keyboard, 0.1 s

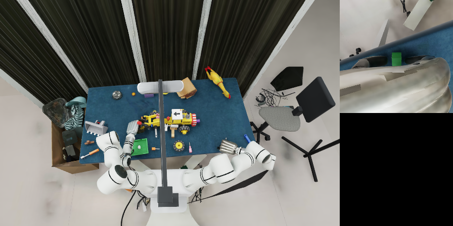R 374 1347 413, 5 98 18, -96 0 28, 31, tips -6 89 124, -20 117 149, -18 82 83, -33 77 73, -53 77 67. L -179 1305 555, 72 63 31, -26 -16 95, 8, tips -6 98 128, 14 107 155, 19 77 104, 39 77 99, 54 76 80. Camera 1356, 0 89 45, 100 0 0

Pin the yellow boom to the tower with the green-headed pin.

R> x4 L> x8
